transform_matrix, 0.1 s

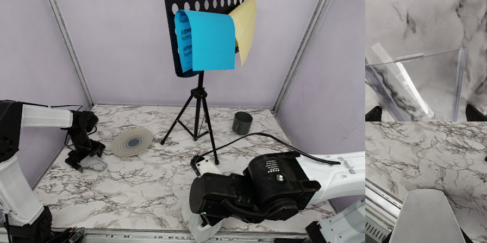R 70 -70 184, 48 30 -82, 54 -84 0, 60. L 296 390 14, 1 7 -100, 88 -48 -2, 92. Camera -161 -4 633, 77 0 -64, 2 -100 2
right matrix: 0.694 0.538 0.478 0.070 0.446 -0.843 0.301 -0.070 0.565 0.004 -0.825 0.184; gripper: 0.060
left matrix: 0.477 0.879 0.010 0.296 0.877 -0.476 0.068 0.390 0.065 -0.023 -0.998 0.014; gripper: 0.092

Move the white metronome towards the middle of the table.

right matrix: 0.708 0.517 0.481 0.079 0.435 -0.856 0.279 -0.056 0.556 0.012 -0.831 0.183; gripper: 0.019
left matrix: 0.477 0.879 0.010 0.296 0.876 -0.476 0.075 0.389 0.071 -0.027 -0.997 0.018; gripper: 0.093
